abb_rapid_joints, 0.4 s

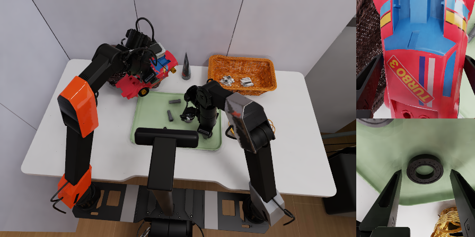R joints 39 124 -98 69 -4 -31, 272 -132 23, -5 -12 -99, 94 -34 0, 54. L joints -30 120 -130 57 6 26, 436 110 191, 57 -23 -79, -70 -64 -32, 90. Camera -109 -34 799, 49 3 -87, 8 -100 1
T_ROB_R: MoveAbsJ [38.6,123.6,-97.8,69.4,-4.5,-30.9], vmax, fine, tool0;
T_ROB_R: g_MoveTo 53.8;
T_ROB_L: MoveAbsJ [-29.9,120.5,-129.6,57.3,5.8,26.1], vmax, fine, tool0;
T_ROB_L: g_MoveTo 90.3;

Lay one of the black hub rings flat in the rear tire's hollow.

T_ROB_R: MoveAbsJ [38.6,123.8,-97.8,69.3,-4.5,-30.9], vmax, fine, tool0;
T_ROB_R: g_MoveTo 27.4;
T_ROB_L: g_MoveTo 49.9;
